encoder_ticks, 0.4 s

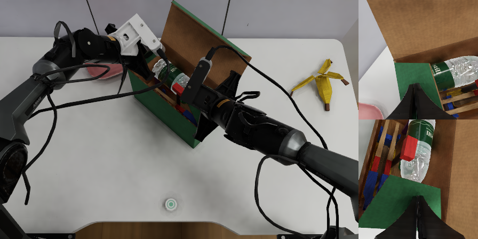R joints 46 90 -57 -40 30 11, 331 -69 184, 60 20 -77, 74 -50 45, 0. L joints -18 109 -83 -35 35 58, 456 70 192, 46 -52 -72, -79 -61 -6, 0. Camera -5 2 856, 39 -1 -92, 0 -100 1
2571,3069,1399,1593,2391,2173,0,1840,3285,1098,1653,2441,2713,0

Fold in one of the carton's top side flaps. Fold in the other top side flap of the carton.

2570,3073,1394,1591,2382,2180,0,1831,3297,1113,1657,2470,2703,0
